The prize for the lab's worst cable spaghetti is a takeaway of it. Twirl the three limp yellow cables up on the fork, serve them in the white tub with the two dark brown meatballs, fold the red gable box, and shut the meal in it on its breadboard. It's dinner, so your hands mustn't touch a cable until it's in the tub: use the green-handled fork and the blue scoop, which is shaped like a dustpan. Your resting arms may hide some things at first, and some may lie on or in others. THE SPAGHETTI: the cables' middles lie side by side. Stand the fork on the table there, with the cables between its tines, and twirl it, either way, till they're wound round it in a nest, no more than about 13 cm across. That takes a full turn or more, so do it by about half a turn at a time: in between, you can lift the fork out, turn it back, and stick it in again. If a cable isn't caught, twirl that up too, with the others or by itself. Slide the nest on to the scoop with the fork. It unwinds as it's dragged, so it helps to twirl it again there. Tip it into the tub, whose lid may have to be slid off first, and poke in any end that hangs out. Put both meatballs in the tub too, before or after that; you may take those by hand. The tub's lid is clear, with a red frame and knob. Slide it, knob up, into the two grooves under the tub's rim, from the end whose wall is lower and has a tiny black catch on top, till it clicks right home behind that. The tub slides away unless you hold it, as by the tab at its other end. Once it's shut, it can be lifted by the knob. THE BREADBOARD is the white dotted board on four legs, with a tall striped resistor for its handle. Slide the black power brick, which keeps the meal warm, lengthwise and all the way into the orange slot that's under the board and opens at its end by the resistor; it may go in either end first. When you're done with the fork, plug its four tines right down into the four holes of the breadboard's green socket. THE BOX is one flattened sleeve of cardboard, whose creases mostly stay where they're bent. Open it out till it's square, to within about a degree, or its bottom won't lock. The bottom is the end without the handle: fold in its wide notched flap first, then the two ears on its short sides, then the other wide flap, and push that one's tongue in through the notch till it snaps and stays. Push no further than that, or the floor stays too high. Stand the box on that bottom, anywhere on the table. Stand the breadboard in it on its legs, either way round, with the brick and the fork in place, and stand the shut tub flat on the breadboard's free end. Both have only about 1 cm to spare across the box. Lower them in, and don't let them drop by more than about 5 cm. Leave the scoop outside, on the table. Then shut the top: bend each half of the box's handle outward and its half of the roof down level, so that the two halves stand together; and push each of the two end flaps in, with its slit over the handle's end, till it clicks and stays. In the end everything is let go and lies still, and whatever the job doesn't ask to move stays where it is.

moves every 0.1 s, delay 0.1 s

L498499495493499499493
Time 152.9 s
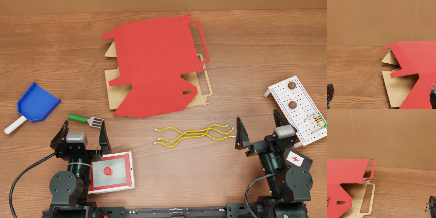C571 R562676305477500597597503523095 L448682302500508600600500500095

L497498490485498499493
L494491482477496498485
L492485478473495497488
L493486476469495496482
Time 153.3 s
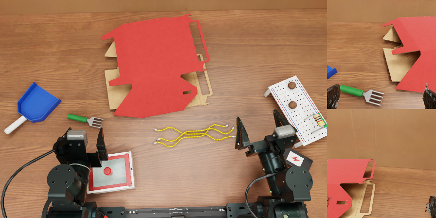C571 R562676305477500597597503523095 L448686297500535594600499501080

L495488476467496495487
L496489477467496495481
L497490478467496496487
L497491478466497496482
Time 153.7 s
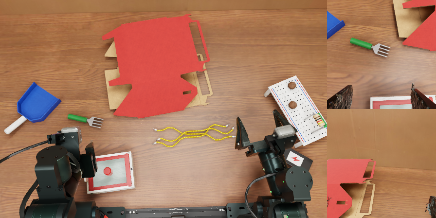C571 R562676305477500597597503523095 L445687285497574567600498507055

L496492478466497496487
L495495479466496497488
L494497479466497498493
L494512481471498499500
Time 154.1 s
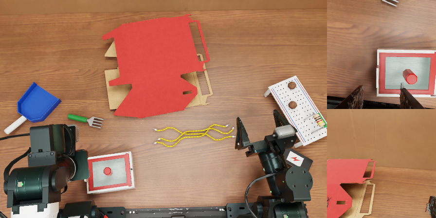C571 R562676305477500597597503523095 L444687273499598518599499513034

L494527483476498499500
L496534488487499500500
L497538491495500501500
L498530497
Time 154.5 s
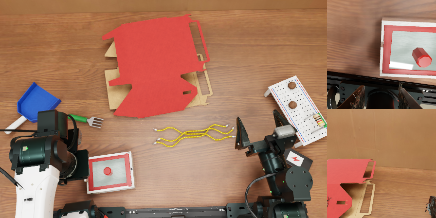C571 R562676305477500597597503523095 L444696270501600499599499515034

L498523496
L498512497
L498506498
L498501501
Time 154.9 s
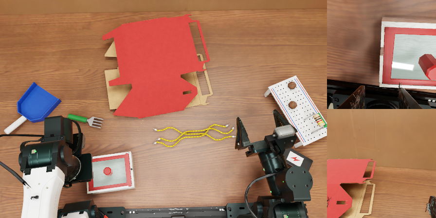C571 R562676305477500597597503523095 L444703269501600498599499515034

L499499503501500500500
L499499502
L499499502
L499499502
L499499502
L499499502
L499499502
L500499502
L500499502
L500499502
L500499502
L500499502
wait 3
L501508501500501500500
L501518501499502500500
L502526496497502500500
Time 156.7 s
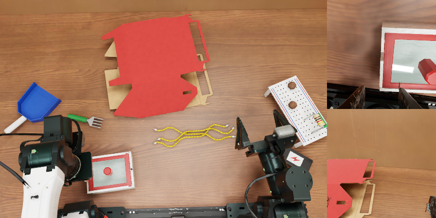C571 R562676305477500597597503523095 L443703271500600501599499515034

L503530491495502500500
L503527491496502500500
L503524491496502500500
L502521490496501500500
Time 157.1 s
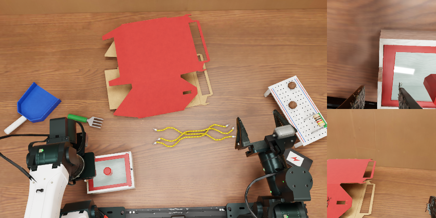C571 R562676305477500597597503523095 L443711272501600501599499514034

L502520490496501500500
L502515491496501500500
L502510491496501500500
L501505493498501500500
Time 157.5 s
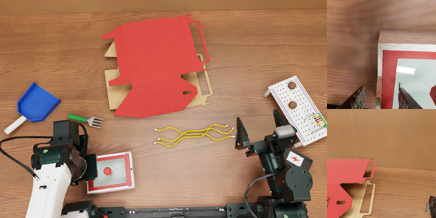C571 R562676305477500597597503523095 L444715272501600500599499514034

L500503494
L500503494
L500503494
L501503494
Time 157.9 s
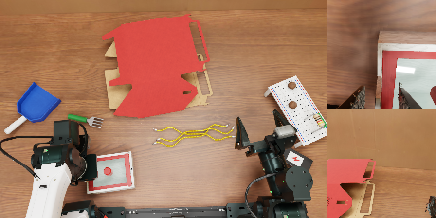C571 R562676305477500597597503523095 L444715272501600500599499513034

L501503494
L501503494
L501503494
L501503494
L500503494
L500503495
L500502496
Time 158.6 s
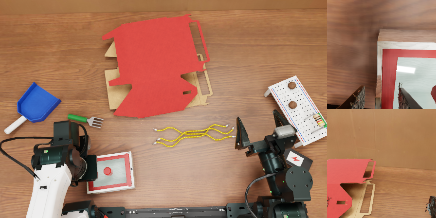C571 R562676305477500597597503523095 L444716271501600500599499513034

L500502497
L500502497
L500502497
L500502497
L500502497
L500501497
L500501497
L500501498
L500501498
L500501498
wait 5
L500500499500499500466
L500500500500499500466
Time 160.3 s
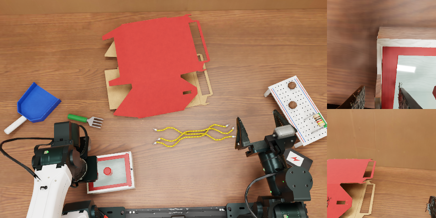C571 R562676305477500597597503523095 L444716270501600499599499513010

L500500500501499500490
hold
hold
hold
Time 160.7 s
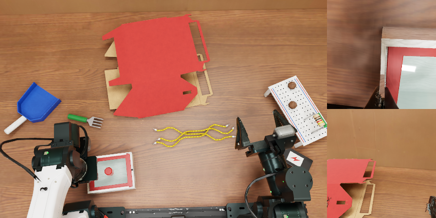C571 R562676305477500597597503523095 L444716270500600500599500513004

L506489503502500500497
L512477507504499500497
R494500495500494497500 L535479510504499499497
R488499490499487495500 L555484517505498498497
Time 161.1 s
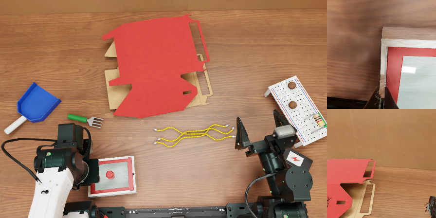C571 R562677305477501597597503523095 L446714268499600498600501509004

R476505484497476491488 L570490513503495497497
R465508478495466488488 L576492512502490497497
R455507473496458486484 L578491512503488496497
R450506469497453486490 L580491510503487495497
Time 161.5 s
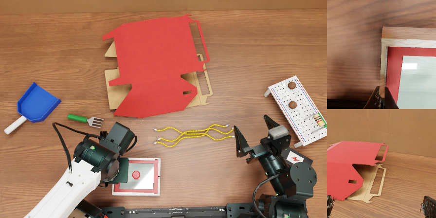C571 R557685301456516589590501544078 L470713271497600499600503499004

R448505466499450486486 L572491508502488495497
R450503465502449486490 L566492507501489495497
R454501467505450486486 L550496507501491495497
R457501470507451486490 L539501506501493495497
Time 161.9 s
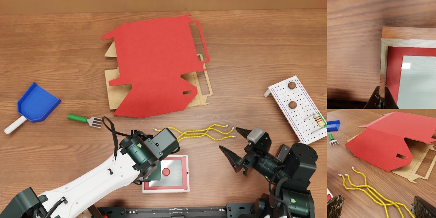C571 R545693292427533559564505576063 L487713272497600499600503503004

R461504474509453486487 L521506502500494497497
R465507478509456486491 L511510499499496498497
R465512480508459488495 L507506500499497498497
R465516482507463489500 L504505499
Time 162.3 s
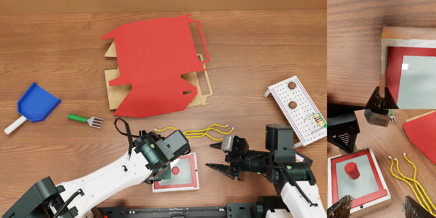C571 R531698281413547515520506598048 L493716272499600499600501507004

R470522483505475492500 L504503501
R474527485503487495500 L504502502500499500497
R482522488501495497500 L504502502
R489522486493500497500 L504502502
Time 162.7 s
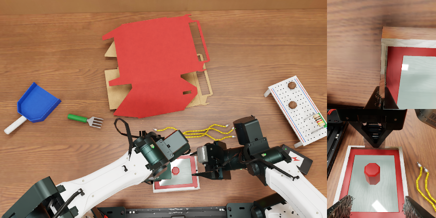C571 R521706275416553493491499600047 L493716272499600499600501507004

R494512493494502498500 L504502502
R497506495495502499500 L504502502
R498499499498502500500 L504502502
R497494502501501502500 L503502502
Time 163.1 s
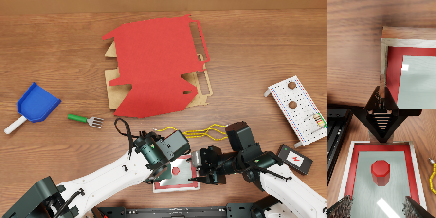C571 R519710273417555491492503600047 L493716272499600499600501508004

R497493502 L503502502
R497495501 L503502502
R498496501 L503501502
R498496500 L503501502
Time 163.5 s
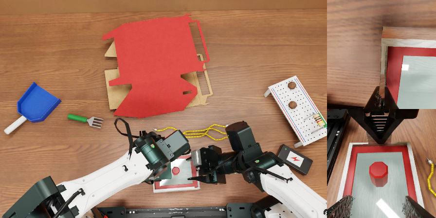C571 R519709274417555492493503600047 L493716272499600499600501508004

R498496500 L503501502
R498496500 L503501502
R498496500 L503501502
R498496500 L502501502
R498496500 L501501501
R498496500
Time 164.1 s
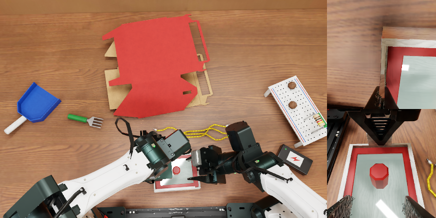C571 R519709274417555493493503600047 L493716272499600499600501508004

R498497500
R498498500
R498498499
R499498499
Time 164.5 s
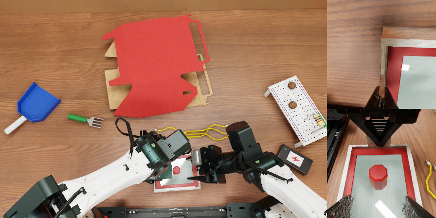C571 R519709274416554493493502600047 L493716272499600499600501508004

R499498499
R499498499
R499498499
R499498499
R499498499
R499498499
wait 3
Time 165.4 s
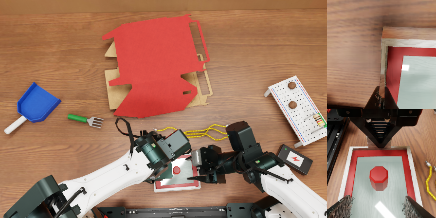C571 R519709274416554493493502600047 L494716272499600499600501508004

hold
R493505499499499499500
R487511498
R485516498498500498500
R488521497495502496500
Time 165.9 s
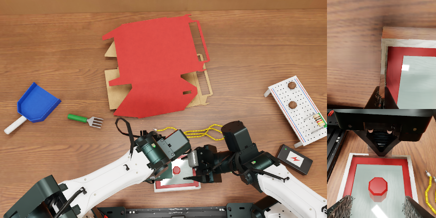C571 R515708274415551491488498599047 L494716272499600499600501508004

R491522497494503495500
R492521498494504495500
R494519498495504495500
R495519499496504495500
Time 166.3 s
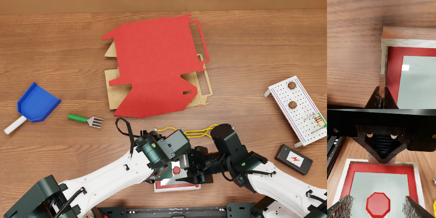C571 R509711273415551489487499599047 L494716272499600499600501508004

R499516500497504495500
R503513500497504495500
R504509501498504496500
R503507502499504497500
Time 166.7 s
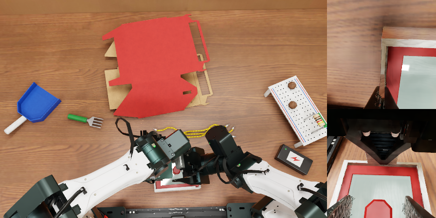C571 R508713273415552489488501599047 L494716272499600499600501508004

R503506502499504497500
R504506502500503498500
R504506502500503498500
R504506502500503498500
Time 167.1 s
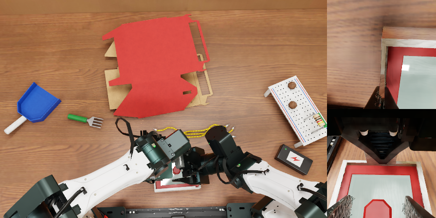C571 R508713273416552489488502599047 L494716272499600499600501508004

R504506502500503498500
R503506502500503498500
R504506502500503498500
R504506501500502498500
R504506501500502498500
R504506501500502498500
R504506501500502498500
R504506501500502498500
R504506501500502498500
R503506502500502498500
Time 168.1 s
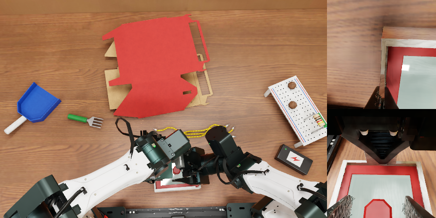C571 R508714273416552489489502599047 L494716272499600499600501508004

R502504502
R501503502
R501503501
R501503501
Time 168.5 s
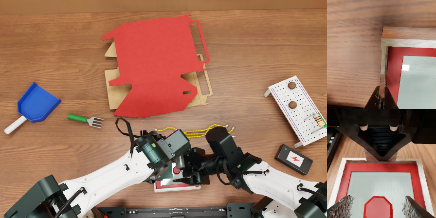C571 R508714273416553490489502599047 L494716272499600499600501508004

R501503501
R501503501
R502503501
R502503501
R501502500
R501502500
R501502500
R501502500
R501502500
R501502500
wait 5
R500500500500500500492
R500500500500500500492
R500500500500500500484
R500500500500500500484
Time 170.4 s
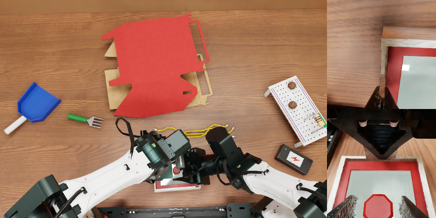C571 R508715273416554490490502599037 L494716272499600499600501508004

R500500500500500500484
R500500500500500500484
R500500500500500500486
R500500500500500500492
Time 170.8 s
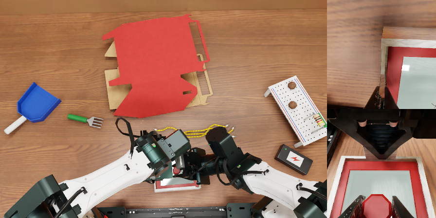C571 R508715273416554490490502599022 L494716272499600499600501508004

R500500500500500500492
R503498501501500501492
R507496501
R510495501
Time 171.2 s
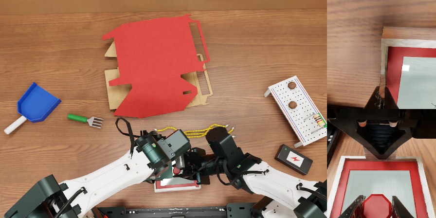C571 R509715273416554491490502599022 L494716272500600499600500508004

R511496501
R509496500502499502490 L498500500
R509495499502498503490 L497500500
R511494501502498502490 L497500500
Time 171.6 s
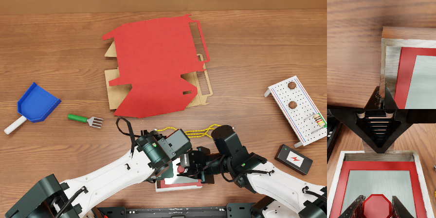C571 R512715274416554492492502600022 L494716272500600499600500509004

R512492503503498503490 L497500500
R514489506505498503490 L497500500
R516487509506498503490 L497500500
R519488509505498503490 L497500499
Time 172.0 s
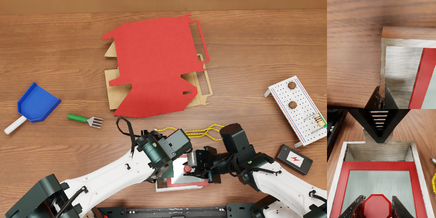C571 R518715274417555492492502600022 L495716272501600499600499509004

R520490509505498503490 L497501500
R520491509505498502490 L495501500
R520492509505498502490 L494501500
R520493509505498500490 L494501500
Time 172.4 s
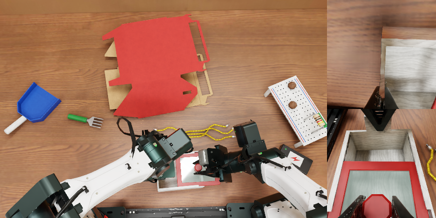C571 R525714275417555492492503600022 L496716273502600498600498509004

R521494509506498498490 L493501500501501502497
R521494509506498496490 L492501500502501503497
R520494510506498495490 L492501500502501503497
R520494510506498495490 L491501501502501503497
